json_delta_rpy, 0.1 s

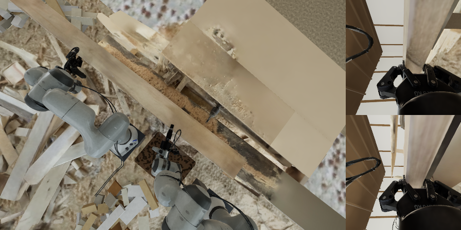R 247 176 28, 94 34 -3, -2 -1 -100, 53. L 242 1082 26, 93 35 -4, -4 -2 -100, 53. Camera 196 127 1094, 11 9 -99, 63 -78 0

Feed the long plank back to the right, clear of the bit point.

{"right": {"position": {"x": 0.0, "y": -1.6, "z": 0.1}, "grip": 0.15}, "left": {"position": {"x": 0.3, "y": -1.4, "z": 0.3}, "rotation": {"roll": 0.2, "pitch": -0.3, "yaw": 0.0}, "grip": 0.14}}
